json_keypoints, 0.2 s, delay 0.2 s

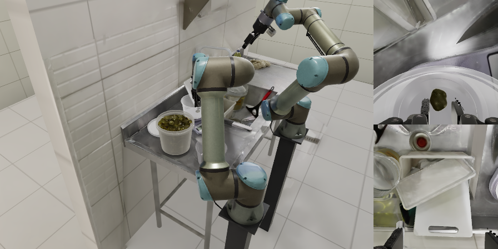R 371 -396 418, 47 -2 -88, 1 100 -2, 88. L 528 -133 90, 0 0 -100, -86 50 0, 27. Camera -193 1052 951, 45 -67 -58, -83 -56 0
{"right": {"points": [314.6, -393.6, 524.1, 370.8, -449.7, 419.2, 371.8, -342.1, 417.5]}, "left": {"points": [528.0, -132.9, 210.3, 507.5, -121.2, 90.4, 547.7, -144.6, 90.3]}}

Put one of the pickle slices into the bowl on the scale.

{"left": {"points": [512.7, -93.7, 299.8, 492.9, -81.3, 179.8, 531.5, -106.0, 179.7]}}
